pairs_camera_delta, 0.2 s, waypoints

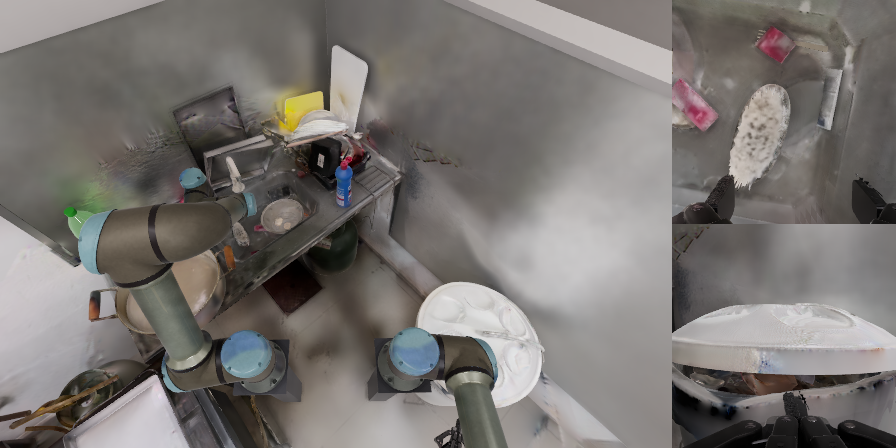R 407 661 1055, 41 -74 54, 91 34 -23, 0. L -453 5 1280, 1 49 87, -65 67 -37, 82. Camera 1099, -1 -54 -84

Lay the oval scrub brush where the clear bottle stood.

R: position x=+0 y=+0 z=+0 rotation rx=+0.1 ry=+0.0 rz=+0.1 grip=-1 | L: position x=+31 y=+8 z=+28 rotation rx=-3.4 ry=+12.1 rz=+11.0 grip=+1
